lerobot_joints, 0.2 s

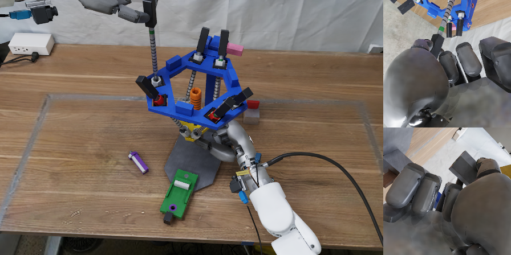R joints -64 -20 -22 -100 -9 12 -6, 526 22 167, 27 95 -16, -96 27 0, 31, tips -31 -146 235, -29 -189 237, -7 -141 131, 15 -145 126, 32 -144 124. L joints 14 54 12 -114 -18 20 -53, 532 110 493, -11 -69 -72, 98 -19 4, 14, tips -46 149 235, -45 171 235, -18 134 146, 1 139 144, 16 150 121. Camera 2 10 853, 61 3 -79, 5 -100 1
{"right_j1.pos": -64.3, "right_j2.pos": -19.7, "right_j3.pos": -21.8, "right_j4.pos": -100.4, "right_j5.pos": -8.6, "right_j6.pos": 12.0, "right_j7.pos": -6.4, "right_grip.pos": 33, "right_thumb_x.pos": -30.6, "right_thumb_y.pos": -146.4, "right_thumb_z.pos": 234.6, "right_index_x.pos": -28.7, "right_index_y.pos": -188.9, "right_index_z.pos": 237.1, "right_middle_x.pos": -6.7, "right_middle_y.pos": -140.7, "right_middle_z.pos": 131.4, "right_ring_x.pos": 15.2, "right_ring_y.pos": -145.2, "right_ring_z.pos": 126.4, "right_little_x.pos": 31.7, "right_little_y.pos": -144.2, "right_little_z.pos": 124.2, "left_j1.pos": 13.7, "left_j2.pos": 53.8, "left_j3.pos": 11.5, "left_j4.pos": -113.8, "left_j5.pos": -17.7, "left_j6.pos": 19.8, "left_j7.pos": -53.0, "left_grip.pos": 15, "left_thumb_x.pos": -45.6, "left_thumb_y.pos": 149.1, "left_thumb_z.pos": 234.6, "left_index_x.pos": -45.1, "left_index_y.pos": 171.4, "left_index_z.pos": 235.3, "left_middle_x.pos": -17.5, "left_middle_y.pos": 134.4, "left_middle_z.pos": 146.0, "left_ring_x.pos": 1.3, "left_ring_y.pos": 138.5, "left_ring_z.pos": 143.5, "left_little_x.pos": 16.1, "left_little_y.pos": 149.7, "left_little_z.pos": 121.4}

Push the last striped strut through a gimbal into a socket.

{"right_j1.pos": -64.3, "right_j2.pos": -19.7, "right_j3.pos": -21.8, "right_j4.pos": -100.4, "right_j5.pos": -8.6, "right_j6.pos": 12.0, "right_j7.pos": -6.4, "right_grip.pos": 0, "right_thumb_x.pos": -30.8, "right_thumb_y.pos": -146.2, "right_thumb_z.pos": 234.6, "right_index_x.pos": -28.7, "right_index_y.pos": -188.8, "right_index_z.pos": 237.0, "right_middle_x.pos": -6.7, "right_middle_y.pos": -140.7, "right_middle_z.pos": 131.4, "right_ring_x.pos": 15.2, "right_ring_y.pos": -145.2, "right_ring_z.pos": 126.3, "right_little_x.pos": 31.7, "right_little_y.pos": -144.1, "right_little_z.pos": 124.4, "left_j1.pos": 15.1, "left_j2.pos": 53.9, "left_j3.pos": 11.4, "left_j4.pos": -113.8, "left_j5.pos": -17.4, "left_j6.pos": 18.9, "left_j7.pos": -52.5, "left_grip.pos": 0, "left_thumb_x.pos": -45.7, "left_thumb_y.pos": 148.9, "left_thumb_z.pos": 234.7, "left_index_x.pos": -45.0, "left_index_y.pos": 171.2, "left_index_z.pos": 235.2, "left_middle_x.pos": -17.5, "left_middle_y.pos": 134.4, "left_middle_z.pos": 146.0, "left_ring_x.pos": 1.3, "left_ring_y.pos": 138.5, "left_ring_z.pos": 143.5, "left_little_x.pos": 16.1, "left_little_y.pos": 149.6, "left_little_z.pos": 121.4}
